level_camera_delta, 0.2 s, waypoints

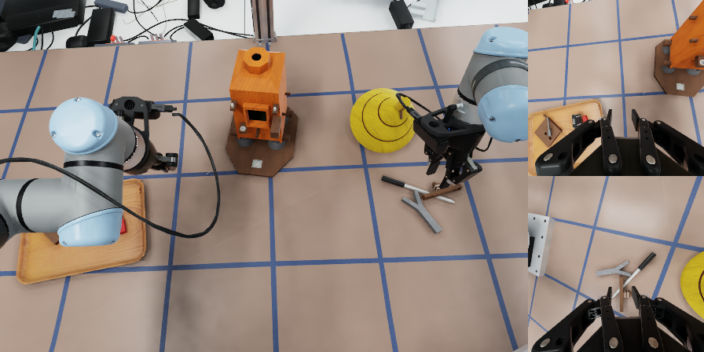R 355 712 319, -2 95 -31, -33 29 90, 42. L -273 654 333, -6 96 28, 100 7 -4, 43. Camera 798, -5 91 42, 100 5 0

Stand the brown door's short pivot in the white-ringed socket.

R499500500501502499500 L479505493499499500499
